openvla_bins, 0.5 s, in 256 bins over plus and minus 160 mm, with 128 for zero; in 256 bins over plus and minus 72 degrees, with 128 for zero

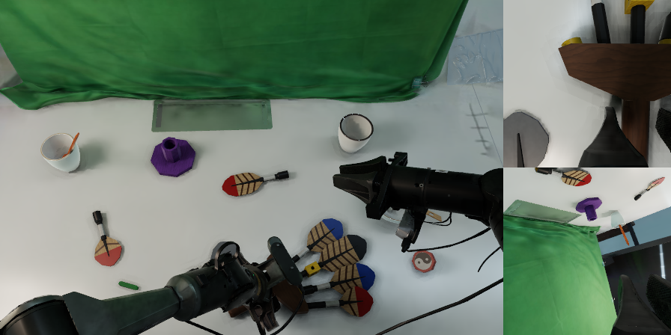R 149 16 663, -82 -12 56, -52 56 -65, 19. L 22 241 791, 25 36 90, 45 78 -44, 41. Camera 824, 2 -51 -86

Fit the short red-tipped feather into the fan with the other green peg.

128 128 128 128 128 128 50 124 123 117 128 128 128 106
